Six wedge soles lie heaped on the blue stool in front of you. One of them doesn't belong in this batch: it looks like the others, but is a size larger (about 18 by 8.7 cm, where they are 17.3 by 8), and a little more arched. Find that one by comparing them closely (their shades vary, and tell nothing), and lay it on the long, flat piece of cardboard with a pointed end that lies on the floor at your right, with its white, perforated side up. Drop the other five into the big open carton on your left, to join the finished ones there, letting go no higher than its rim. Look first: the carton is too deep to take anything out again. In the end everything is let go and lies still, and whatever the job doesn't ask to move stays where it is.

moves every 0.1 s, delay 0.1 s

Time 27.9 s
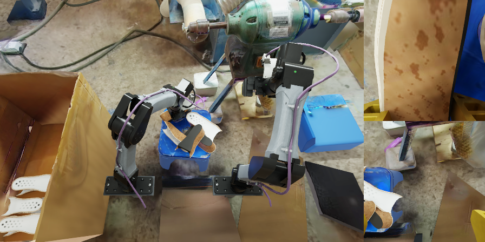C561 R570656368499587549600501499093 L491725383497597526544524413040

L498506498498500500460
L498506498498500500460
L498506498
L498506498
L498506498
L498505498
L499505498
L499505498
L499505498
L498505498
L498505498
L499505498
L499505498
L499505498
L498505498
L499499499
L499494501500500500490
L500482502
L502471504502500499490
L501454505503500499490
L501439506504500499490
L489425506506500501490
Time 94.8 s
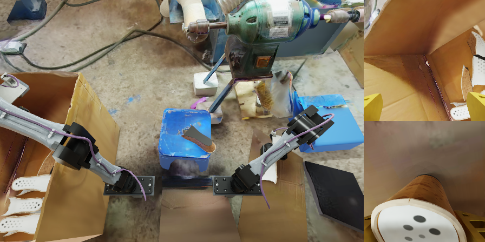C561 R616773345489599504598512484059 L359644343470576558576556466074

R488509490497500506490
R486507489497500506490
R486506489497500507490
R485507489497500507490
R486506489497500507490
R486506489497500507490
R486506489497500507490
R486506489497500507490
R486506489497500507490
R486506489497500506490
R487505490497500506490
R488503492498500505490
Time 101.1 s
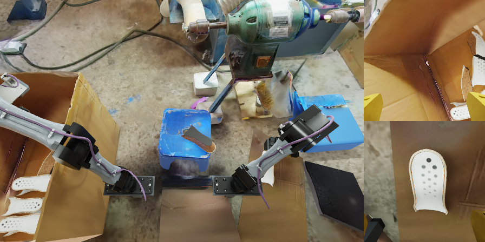C561 R615748342482598502597518482093 L359644343470576558576556466074

R502499501
hold
R501499501
R501499501
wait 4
L508498503500501500500
L516495505499503501500
L529492508498505502500
L541489510498506503500
L550486509497507503500
L553486507497507503500
L551489507497507503500
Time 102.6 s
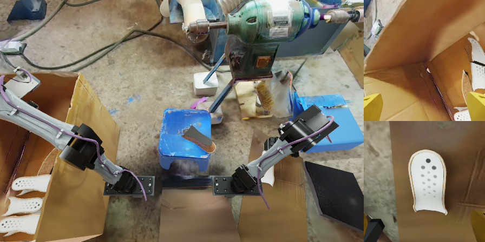C561 R615748342483598502597517482093 L369640349471575560569559459074

L550495506496506501500
L549497505496506501500
L548498504496506501500
L548500503495506501500
L547501502495506501500
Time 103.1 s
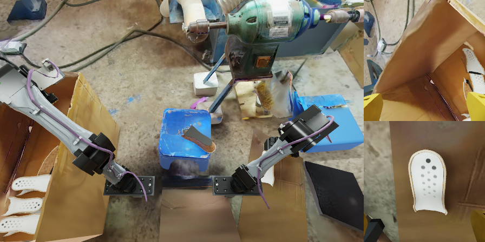C561 R615748342483598502597517482093 L387635356475574563558563449074

L547505501494507501500
L546509499494507501500
L545513499493507501500
L544514498493507502500
L542516498493508502500
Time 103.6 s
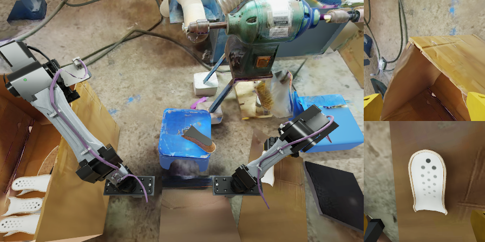C561 R615748342483598502597517482093 L407636361484576563546562436074

L539517498493508503500
L537519498493508503500
L536519498493508503500
L535520498493508503500
L534519498494508503500
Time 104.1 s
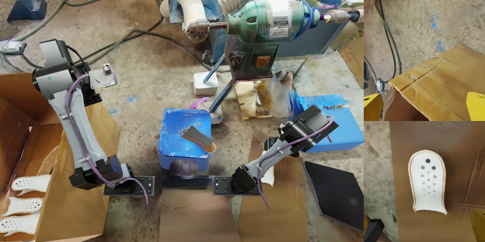C561 R615748342483598502597517482093 L425643363494582557530556423074

L533520498494507503500
L532520498494507504500
L532521499494507504500
L531521500495508504500
L530522500494507504500
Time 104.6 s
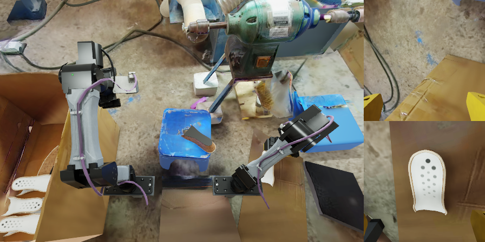C561 R615748342483598502597517482093 L442651364502588548513547413074

L530523501494507503500
L531525502493507503500
L531528502492507504500
L532529501492507504500
L533528499492507504500
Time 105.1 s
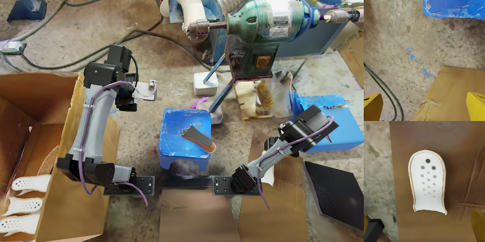C561 R615748342483598502597517482093 L457660364507592539496539408074

L532527497493507504500
L532526496493507504500
L532527495493507505505
L532527495493507505505
L532529494493507505500
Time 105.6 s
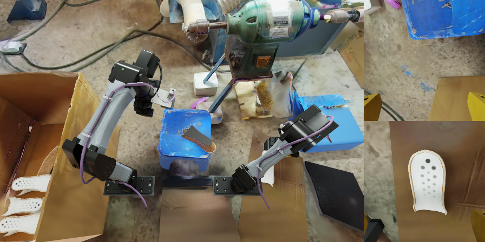C561 R615748342483598502597517482093 L473668363510596528480529407077

L532529492493507505500
L532529491493507505500
L532529491493508504500
L531530490493507504500
L530530489493507504500
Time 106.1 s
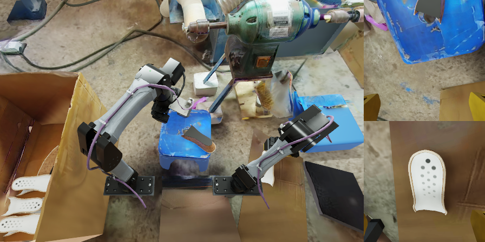C561 R615748342483598502597517482093 L488678360510598518465520409079

L532530487493508504500
L533530486492508503500
L533531485492508502500
L533530484492507501500
L533529484493507501500
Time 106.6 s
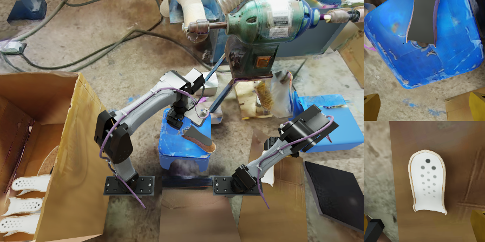C561 R615748342483598502597517482093 L502688357508599509452512413079

L532530484493507501500
L530532484493507502500
L528533485493506502500
L523531487494505502500
L519529489495504502500
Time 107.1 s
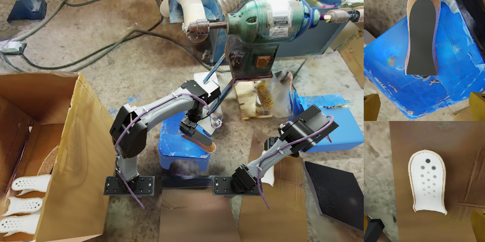C561 R615748342483598502597517482093 L515700352507600501442505419079

L514525491497503501500
L510524491497502501500
L505524492497501502500
L501526491496501503500
L498522491496500503500
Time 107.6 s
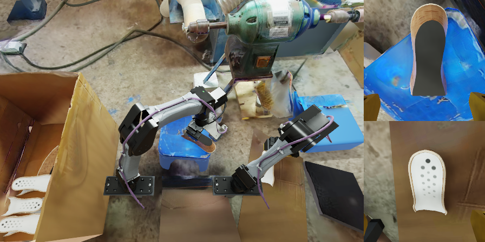C561 R615748342483598502597517482093 L522707351508600500438505422079

L496520491497500503500
L495518492497500503500
L495516492497500503500
L494516492497499503500
L493517492497499504500
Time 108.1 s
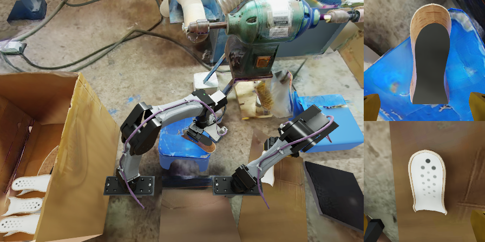C561 R615748342483598502597517482093 L523711352509600500438505422079

L492513494498499504500
L493508497499499504500
L493507496499499504500
L492507496499499504500
L492507496499499504500
L492507496499499504500
L492507495499499504500
L492507495499499504500
L492507496499499504500
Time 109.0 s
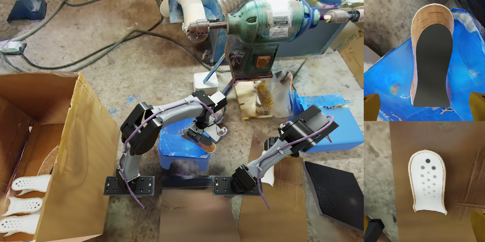C561 R615748342483598502597517482093 L523713352509600500438506422079

L493506496499499504500
L493506496499499504500
L493506496499499504500
L493506496499499504500
L493506496499499504500
L493506496499499504500
L494505496499500503500
L496503497
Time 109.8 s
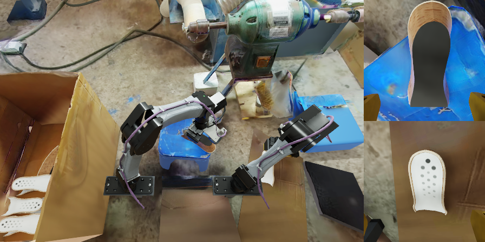C561 R615748342483598502597517482093 L522713351507600500439505421079

L497502497
L497501498
L497501498
L497501498
L497501498
L497501498
L497501498
L497501498
L498501498
L498501498
L498501498
L498500498
L498500498
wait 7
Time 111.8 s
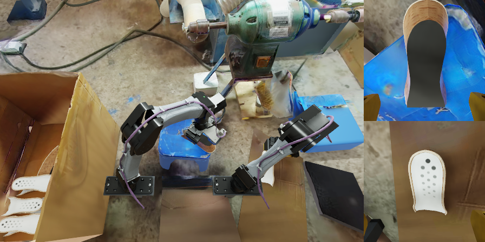C561 R615748342483598502597517482093 L521714351506600500438503421079

hold
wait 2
L503513499500502501500
L505525497500503502500
L506532498500503501500
L509532501502502499500
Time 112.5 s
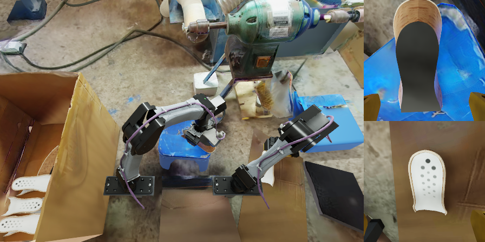C561 R615748342483598502597517482093 L520718349502600497437499422079

L511524506503501496500
L513518509504501495500
L513515510504500495500
L512515509503500495500
L511514507503500496500
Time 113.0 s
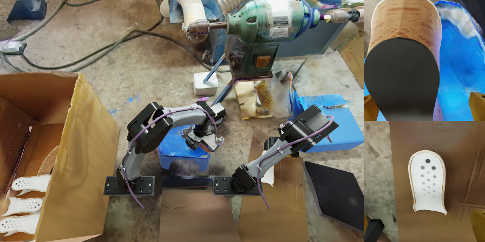C561 R615748342483598502597517482093 L520727348501600497437498423079

L510512507503500496500
L510510507503500496500
L509509506503500496500
L510504508502499495460
L511498509501499495460
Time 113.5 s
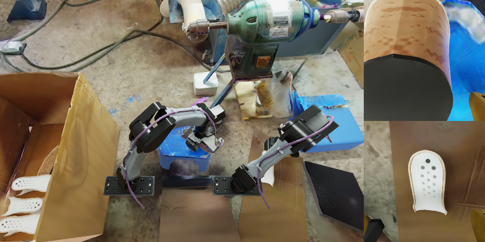C561 R615748342483598502597517482093 L521731348501600498436499423069

L511497508501499495460
L511497508501499495460
L511497507501499495460
L511497508501499495460
L511497507501499495490
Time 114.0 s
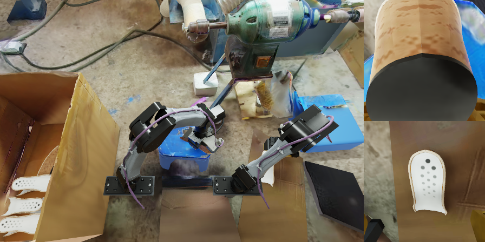C561 R615748342483598502597517482093 L521731348502600498436499423050

L511497507501499495490
L511497507501499495490
L511497508501499495490
L511497508501499495490
L511497507501499495490
L511497506501499495490
L511497506501499495490
L511497506501499495490
L511497506501499495490
L511497506501499495490
L511497506501499495490
L510497506501499496490
L506498504
L502498502
hold
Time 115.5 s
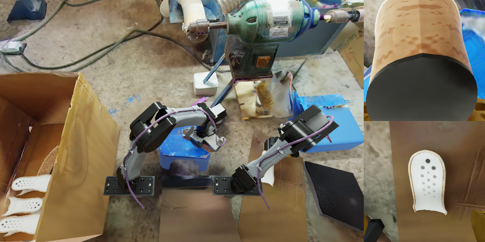C561 R615748342483598502597517482093 L524731350506600499437503423050

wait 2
L498494502
L498488503
L500477503
L499468501499501501490
L492457500500500502490
L485449499
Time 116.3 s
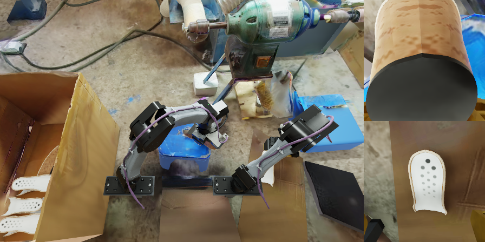C561 R615748342483599502597517482093 L527726352508600500437506422050

L469440502503497503490
L457431508506494503490
L445429512509492503490
L439430514511491504490
L435436513512491505490
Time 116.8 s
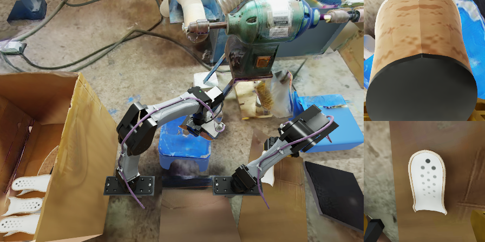C561 R615748342483599502597517482093 L518706356509599505443510418050

L434439512512491506490
L433441512513491506490
L432442511514491505490
L431443509515490505490
L430443507515490506490
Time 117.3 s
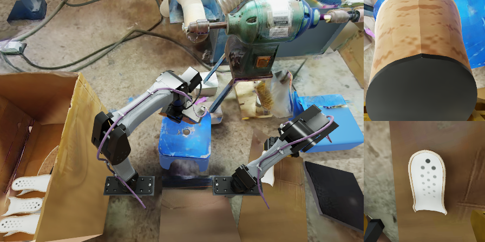C561 R615748342483599502597517482093 L496685362507598520458521412050

L431443506516490506490
L431445505516489506490
L430447502516489506490
L430447501516488507490
L431447498516488507490
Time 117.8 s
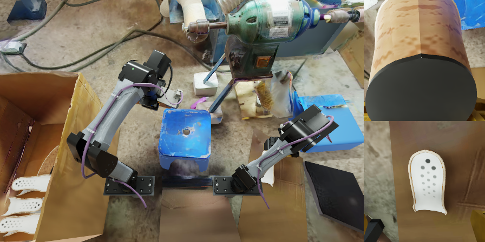C561 R615748342483599502597517482093 L472665367500593538476537410050

L432447497516488507490
L435451494515488507490
L439454493514489506490
L446460491512491505490
L452464491511492505490
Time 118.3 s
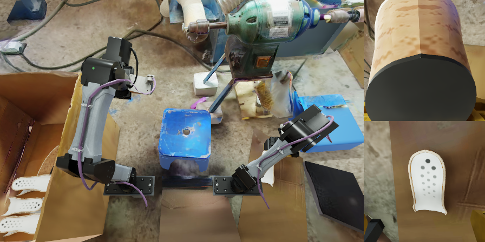C561 R615748342483599502597517482093 L447648369488585552493552415050

L458469491509493504490
L461471492509494503490
L461474493508493502490
L460478495507493502490
L461482496506494503490
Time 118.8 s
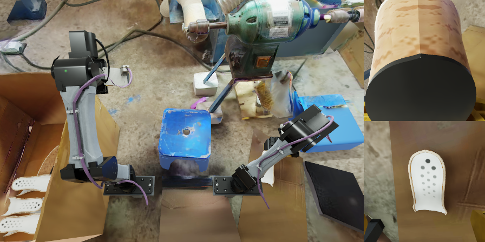C561 R615748342483599502597517482093 L428638367478579557507560420050

L461485498505494503490
L461486498505494503490
L460484498506494503490
L460485497506494503490
L460485497506494503490
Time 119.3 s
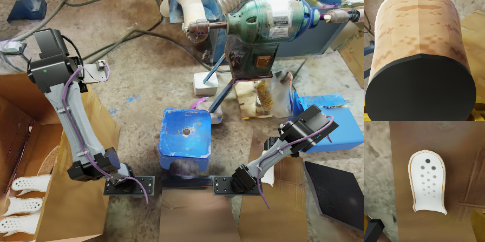C561 R615748342483599502597517482093 L411635364470577556520562424050

L460486498506494503490
L460487498506494503490
L459490497506495503490
L459491496506495503490
L458493496506495504490
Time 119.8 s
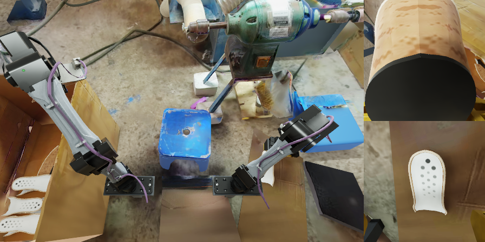C561 R615748342483599502597517482093 L394635361464578552533563429050

L458493497505495504490
L459497497505495504490
L459500496504495503490
L461505495503496502490
L461510495502496501490
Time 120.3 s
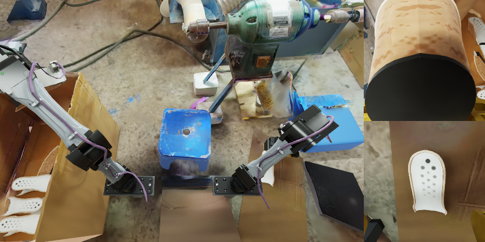C561 R615748342483599502597517482093 L378638356461579548545562435050

L463515495501496501490
L464518494500496500490
L466522493499497500490
L466525492498496499490
L467529491498496499490
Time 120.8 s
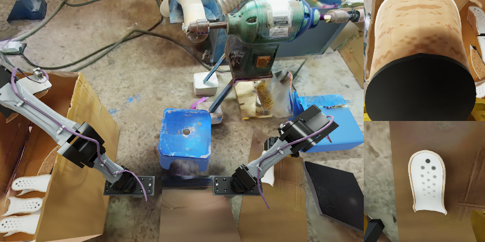C561 R615748342483599502597517482093 L364647351462582543555558439050

L468530491497496500490
L471530490497497500490
L473529490496497501490
L476527490496497502490
L479526490496497502490
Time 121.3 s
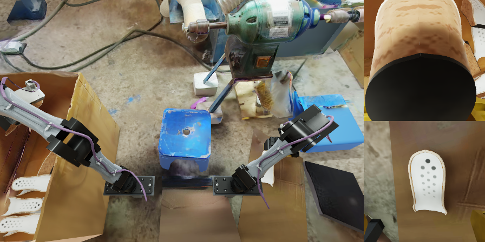C561 R615748342483599502597517482093 L355659347465586536563551441050

L482523490495497503490
L483521489495497503490
L485519490495498503490
L487517491495498503490
L489512493496499503490
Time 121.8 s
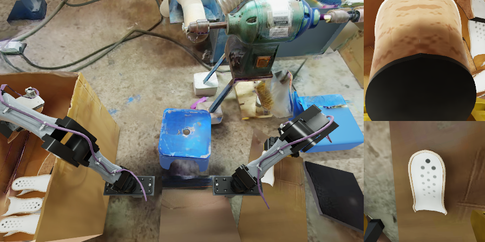C561 R615748342483599502597517482093 L351668344466588532567547443050

L491511493496499503490
L491511493496499503490
L492511493496499503490
L493510493497499503490
L493510493497499502490
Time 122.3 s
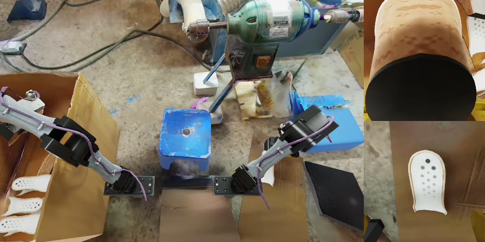C561 R615748342483599502597517482093 L350671343466589530568545443050

L495505493497499502490
L497499494498499502490
L497499495498499502490
L497499495498499502490
L497499495498499502490
L497499495498499502490
L497499495498499502490
L497499495498499502490
L498499496
L498499497
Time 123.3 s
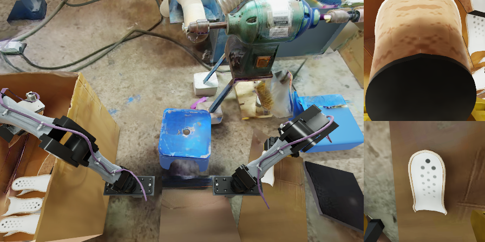C561 R615748342483599502597517482093 L349672342465589528569545443050

L499499498
hold
hold
L499499499500501501534
L499499499500501501534
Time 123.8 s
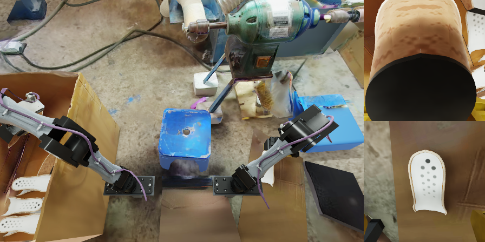C561 R615748342483599502597517482093 L349672341465590528569544443052

L500499500500501501528
hold
hold
hold
L501493500500501502500
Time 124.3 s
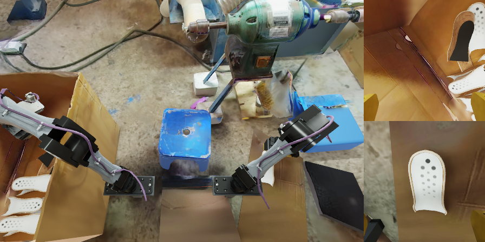C561 R615748342483599502597517482093 L349672341465590527569544443082

L502486500501500503500
L503472499503499506500
L504458498504499508500
L505442498506498511500
L509433497507497512500
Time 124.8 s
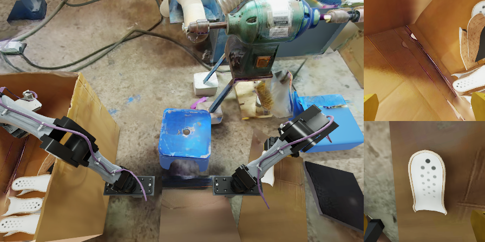C561 R615748342483599502597517482093 L347667341460587529567549444082

L511437496507497510500
L512445496506497508500
L512460496505498505500
L511473497503498502500
L510490498
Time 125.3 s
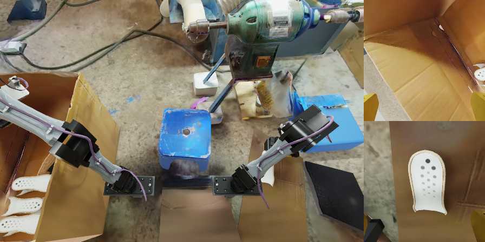C561 R615748342483599502597517482093 L347646342447577535558563449082

L509499500501499497500
L507507502500499495500
L507507502500499495500
L506507502500499496500
L505506501500499496500
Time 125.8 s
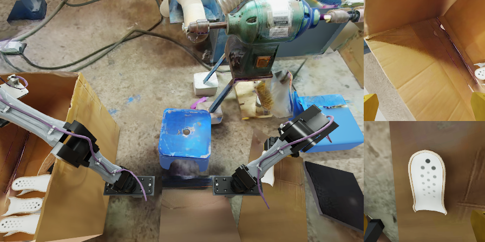C561 R615748342483599502597517482093 L348644341446577535558564450082

L505506501500499496500
L505506501500499496500
L505506501500499496500
L504506501500499496500
L503505501500499497500
L502504501
L502503501
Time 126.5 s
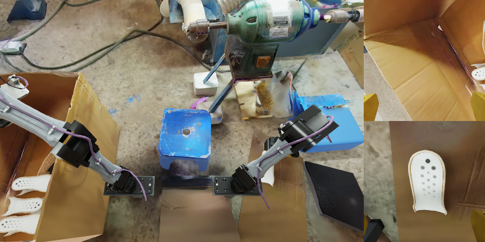C561 R615748342483599502597517482093 L349644341448578535560563450082

L502503501
L502503501
L502503501
L502503501
L501503501
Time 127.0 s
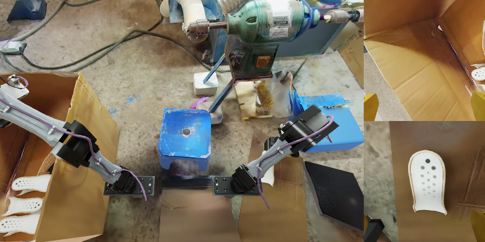C561 R615748342483599502597517482093 L349644341448578535560563450082

L501503501
L501503501
L501503502
L501503502
L501503501
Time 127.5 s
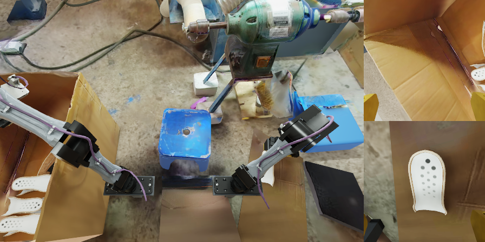C561 R615748342483599502597517482093 L349645341448578535560562451082

L501503501
L501503501
L501503502
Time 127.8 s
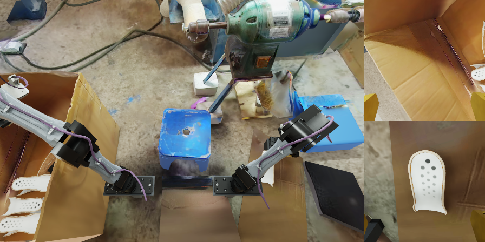C561 R615748342483599502597517482093 L349645341448578535560562451082

L501503502
L501503502
L501503501
L501503501
L501503501
L501502501
done
